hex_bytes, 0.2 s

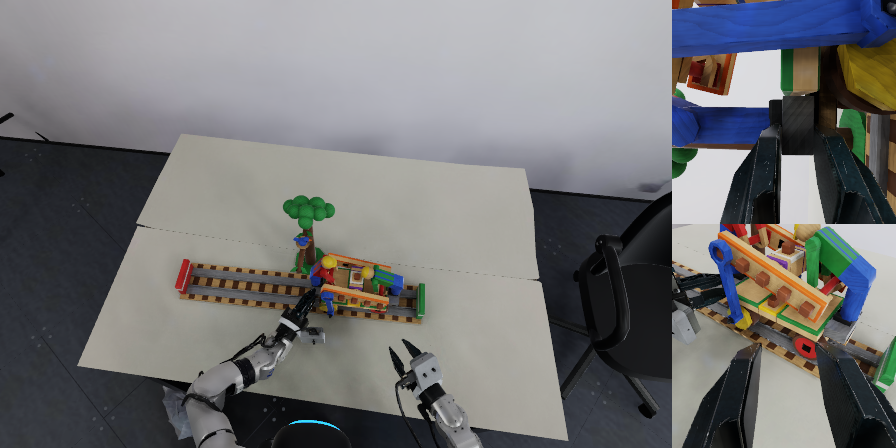R 148 905 208, -46 25 85, 88 -1 48, 30. L -43 1000 363, 53 -2 85, 2 100 1, 16. Camera 1073, 1 87 49, 100 -1 0

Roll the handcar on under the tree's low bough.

800800800800800800A387B27FF7DC800800800D42
